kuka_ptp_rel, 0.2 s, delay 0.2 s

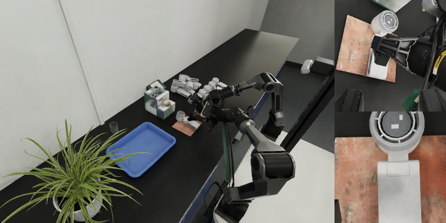R joints 38 116 -84 -23 38 49, 412 -32 91, 54 7 -84, 9 -100 -3, 69. L joints -49 74 -53 34 30 -91, 281 60 225, 71 -35 -61, 7 -83 56, 40. Camera 0 741 842, 48 -60 -64, -78 -62 0

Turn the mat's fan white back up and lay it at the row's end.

R: PTP_REL {A1 -0.67, A2 3.03, A3 -2.29, A4 0.35, A5 -0.43, A6 -0.44}
R: GRIP(69.7)
L: GRIP(38.9)
